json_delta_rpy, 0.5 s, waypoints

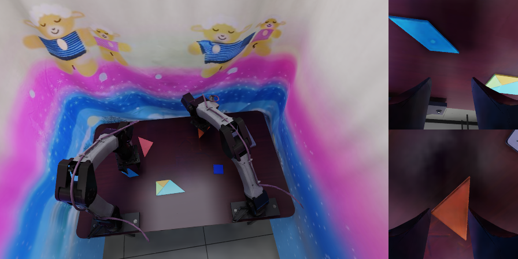R 430 -121 58, 29 -30 -91, -72 -70 0, 48. L 228 237 68, -3 0 -100, 24 -97 -1, 51. Camera -162 -41 1000, 53 -3 -85, -10 -100 -2

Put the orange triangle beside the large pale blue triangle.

{"right": {"position": {"x": -1.3, "y": -5.5, "z": -1.7}, "rotation": {"roll": 0.1, "pitch": 0.1, "yaw": 0.4}, "grip": 0.50}, "left": {"position": {"x": 4.4, "y": 44.9, "z": -7.1}, "rotation": {"roll": 0.1, "pitch": -1.1, "yaw": 17.4}}}
